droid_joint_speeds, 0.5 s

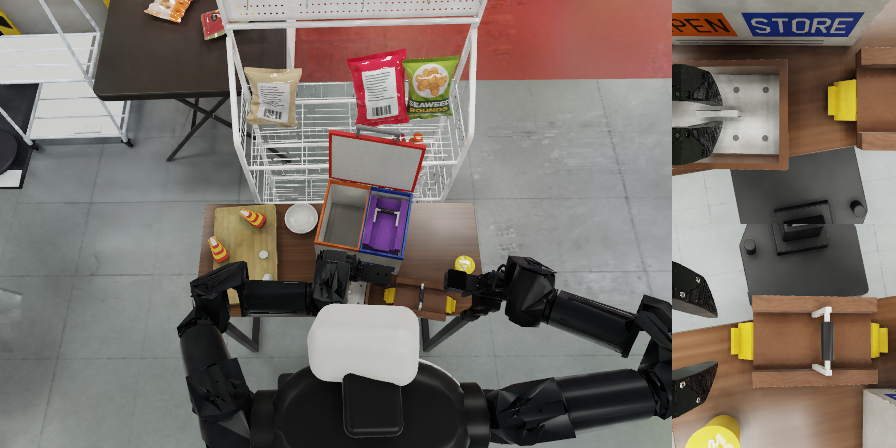R joints -94 -83 122 -136 -29 53 33, 280 -301 65, 4 17 -99, 98 -19 0, 47. L joints -58 24 -92 -116 -29 83 -81, 334 29 57, -1 -5 -100, -98 20 0, 18. Camera 9 43 1347, 38 0 -93, -3 -100 -1

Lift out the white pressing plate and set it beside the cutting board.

[0.00, 0.00, 0.00, 0.00, 0.00, 0.00, 0.00, 0.49, 0.04, 0.01, 0.03, 0.01, -0.08, -0.04, -0.06, 1.00]
